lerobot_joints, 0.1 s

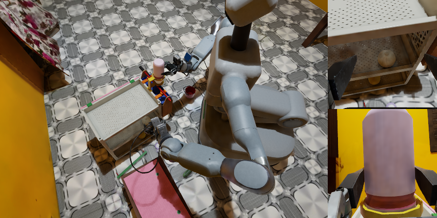R joints -60 33 -25 121 25 40 14, 367 -13 543, 63 67 39, 73 -69 0, 63. L joints -15 13 80 -119 -57 -1 28, 365 250 398, 50 -67 -56, -80 -60 0, 87. Camera 208 707 1366, 9 -49 -87, -98 -18 0
{"right_j1.pos": -60.1, "right_j2.pos": 33.5, "right_j3.pos": -25.4, "right_j4.pos": 120.8, "right_j5.pos": 25.1, "right_j6.pos": 39.8, "right_j7.pos": 14.4, "right_grip.pos": 62, "left_j1.pos": -14.5, "left_j2.pos": 13.2, "left_j3.pos": 80.2, "left_j4.pos": -118.7, "left_j5.pos": -57.0, "left_j6.pos": -1.1, "left_j7.pos": 28.5, "left_grip.pos": 86}

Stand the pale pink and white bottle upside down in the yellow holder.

{"right_j1.pos": -60.1, "right_j2.pos": 33.5, "right_j3.pos": -25.4, "right_j4.pos": 120.8, "right_j5.pos": 25.1, "right_j6.pos": 39.9, "right_j7.pos": 14.3, "right_grip.pos": 85, "left_j1.pos": -14.5, "left_j2.pos": 13.2, "left_j3.pos": 80.2, "left_j4.pos": -118.7, "left_j5.pos": -57.0, "left_j6.pos": -1.1, "left_j7.pos": 28.5, "left_grip.pos": 87}
